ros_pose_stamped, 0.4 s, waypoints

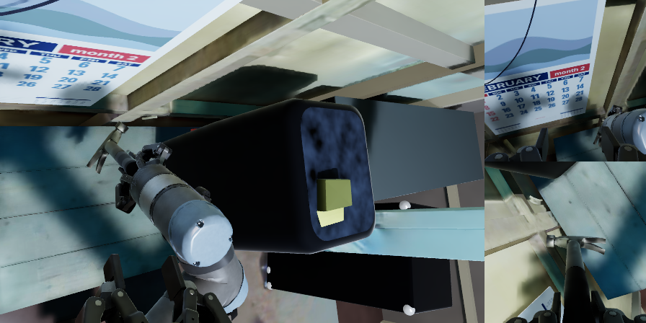R 514 -97 352, 41 -9 -91, -78 47 -40, 32. L 374 52 708, 73 -13 -67, -18 -98 -1, 54. Camera 429 209 1044, 10 -64 -76, -7 -76 64
right_pose: {position: {x: 0.5136, y: -0.0974, z: 0.3522}, orientation: {x: -0.493, y: 0.843, z: -0.147, w: 0.158}}
right_gripper: {position: 0.0319}
left_pose: {position: {x: 0.3745, y: 0.0521, z: 0.7076}, orientation: {x: 0.910, y: -0.083, z: 0.406, w: 0.034}}
left_gripper: {position: 0.0544}

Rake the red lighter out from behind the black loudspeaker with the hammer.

right_pose: {position: {x: 0.5262, y: -0.0898, z: 0.3280}, orientation: {x: -0.404, y: 0.880, z: -0.196, w: 0.154}}
right_gripper: {position: 0.0004}
left_pose: {position: {x: 0.3745, y: 0.0522, z: 0.7075}, orientation: {x: 0.910, y: -0.083, z: 0.406, w: 0.034}}
left_gripper: {position: 0.0541}
